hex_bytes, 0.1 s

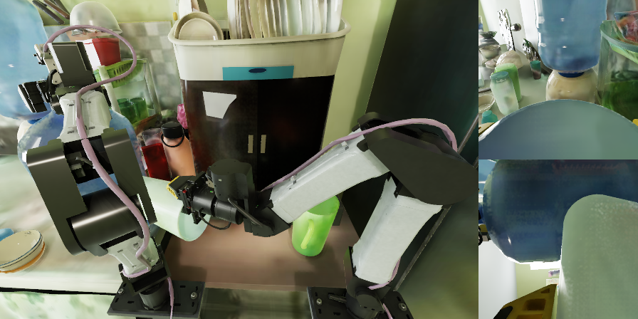R -170 322 404, -88 7 48, 7 100 -2, 9. L -461 120 557, -81 6 58, 58 2 81, 94. Camera 559, -2 52 86, 100 3 0

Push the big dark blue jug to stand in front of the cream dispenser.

7FE7FF804800800800FFF800800800800800800000
